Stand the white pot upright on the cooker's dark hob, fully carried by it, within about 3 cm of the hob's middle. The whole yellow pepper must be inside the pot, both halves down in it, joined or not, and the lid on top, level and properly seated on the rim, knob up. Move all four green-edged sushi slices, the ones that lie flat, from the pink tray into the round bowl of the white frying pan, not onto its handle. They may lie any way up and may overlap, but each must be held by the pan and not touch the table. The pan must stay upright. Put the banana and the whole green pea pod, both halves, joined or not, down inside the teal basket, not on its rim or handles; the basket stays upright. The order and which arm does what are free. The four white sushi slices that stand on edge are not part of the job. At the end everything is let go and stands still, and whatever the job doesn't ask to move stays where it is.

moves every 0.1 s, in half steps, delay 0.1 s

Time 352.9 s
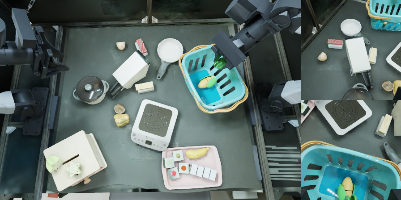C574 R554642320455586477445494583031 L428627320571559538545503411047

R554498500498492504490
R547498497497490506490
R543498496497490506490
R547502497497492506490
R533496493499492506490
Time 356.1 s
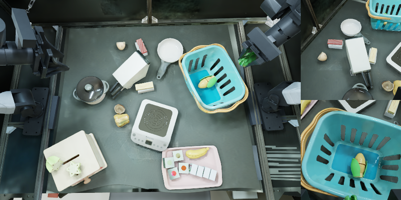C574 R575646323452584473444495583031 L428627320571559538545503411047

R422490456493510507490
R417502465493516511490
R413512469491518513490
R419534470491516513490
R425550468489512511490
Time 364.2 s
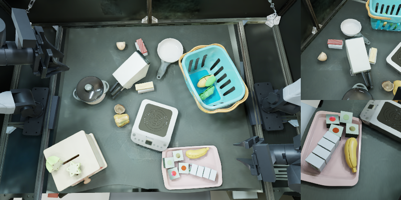C574 R569669250428569501487485598047 L428627320571559538545503411047

R492492497
R492492499
R494492499
R496494498
R496494498
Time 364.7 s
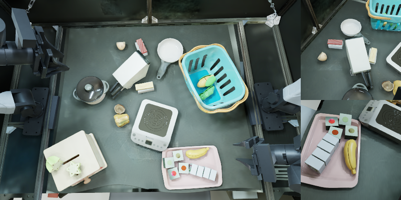C574 R569669250426567502488484598047 L428627320571559538545503411047

R498496498
R498496496
R498496496
R498496498
R500498500
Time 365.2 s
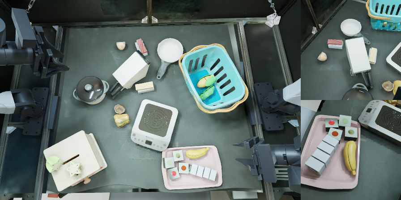C574 R568668249426567502488485598047 L428627320571559538545503411047

hold
hold
R474504501
R446508500
R424512494
R417514485498492500500
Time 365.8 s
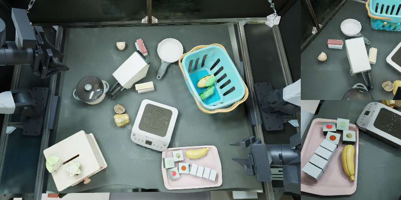C574 R563668250425566504491484598047 L428627320571559538545503411047

R418512475498486500500
R415506471494486501500
R415508471496486502500
R414512473496488502500
R426526478496488500500
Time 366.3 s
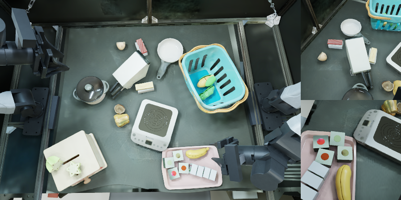C574 R547672250426567505491483598047 L428627320571559538545503411047

R440534482496490500500
R459530484496490500500
R478530484496490502500
R486528484496492502500
R493526489496494502500
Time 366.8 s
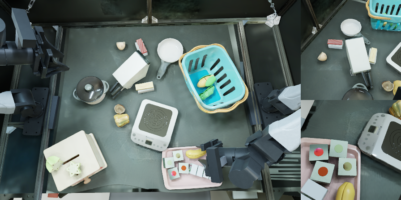C574 R538678248426567503489483598047 L428627320571559538545503411047

R500532498
R506534503
R508536505
R508532505
R508530505
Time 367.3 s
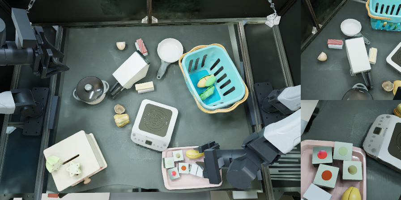C574 R536681247425566501488485598047 L428627320571559538545503411047

R508530505
R507532507
R509530507503496494500
R509524507503496494500
R509518507
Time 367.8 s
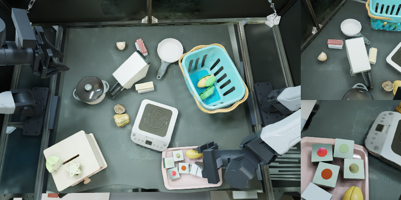C574 R536684247425566501488485598047 L428627320571559538545503411047

R509516507
R509518507
R509516509
R505512507
R504504502
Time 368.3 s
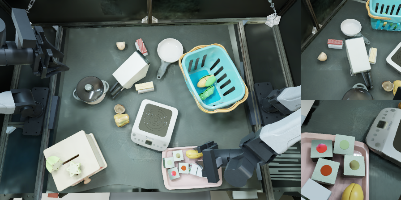C574 R537685247426567501487484598047 L428627320571559538545503411047

hold
hold
hold
R500500500500500500493
R500500500500500500493
R500500500498500502487
